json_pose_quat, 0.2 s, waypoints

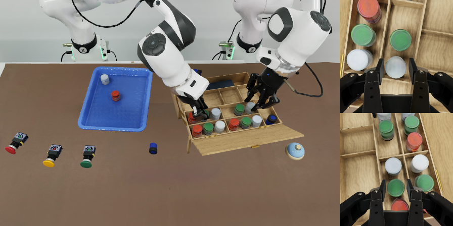R 517 119 129, -1 50 -87, 100 2 0, 41. L 484 288 128, 11 -32 -94, -94 -35 1, 41. Camera 1050 -25 873, -58 2 -81, 2 100 1
{"right": {"position": [0.517, 0.119, 0.129], "rotation": [0.183, -0.678, -0.689, -0.182], "gripper": 0.041}, "left": {"position": [0.484, 0.288, 0.128], "rotation": [0.102, 0.808, -0.563, 0.141], "gripper": 0.041}}

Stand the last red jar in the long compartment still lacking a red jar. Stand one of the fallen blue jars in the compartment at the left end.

{"right": {"position": [0.507, 0.100, 0.164], "rotation": [0.181, -0.678, -0.690, -0.180], "gripper": 0.043}, "left": {"position": [0.478, 0.286, 0.166], "rotation": [0.100, 0.805, -0.568, 0.139], "gripper": 0.043}}
